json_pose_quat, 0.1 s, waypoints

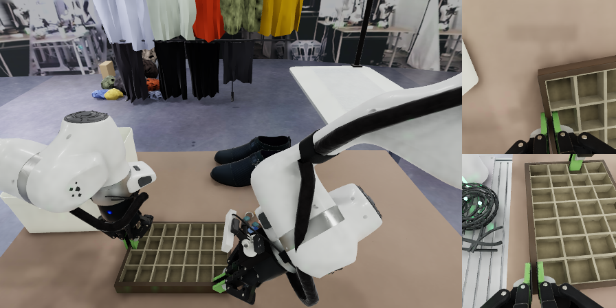R 206 28 33, 0 70 -71, 100 -1 0, 10. L 310 251 32, 0 -1 -100, -2 -100 1, 11. Camera -95 4 577, 82 0 -57, 0 -100 0
{"right": {"position": [0.206, 0.028, 0.033], "rotation": [0.269, -0.656, -0.652, -0.270], "gripper": 0.010}, "left": {"position": [0.310, 0.251, 0.032], "rotation": [0.004, 1.000, -0.008, -0.002], "gripper": 0.011}}

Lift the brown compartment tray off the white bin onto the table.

{"right": {"position": [0.206, 0.029, 0.029], "rotation": [0.270, -0.656, -0.651, -0.271], "gripper": 0.000}, "left": {"position": [0.311, 0.254, 0.027], "rotation": [0.000, 1.000, -0.009, -0.001], "gripper": 0.000}}
